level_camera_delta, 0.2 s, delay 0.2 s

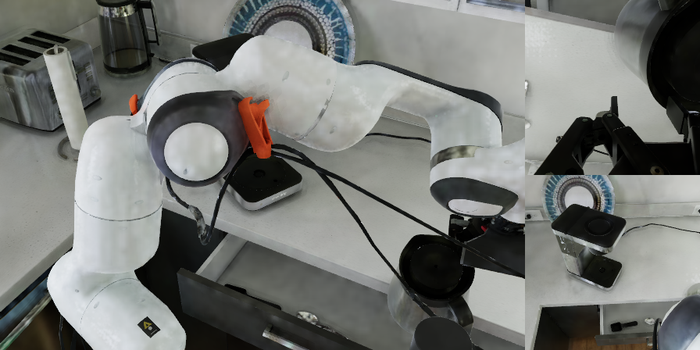R 390 725 685, 6 92 38, -96 -4 27, 56. Camera 909, 0 63 78, 100 0 0

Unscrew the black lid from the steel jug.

R511506521498500500501
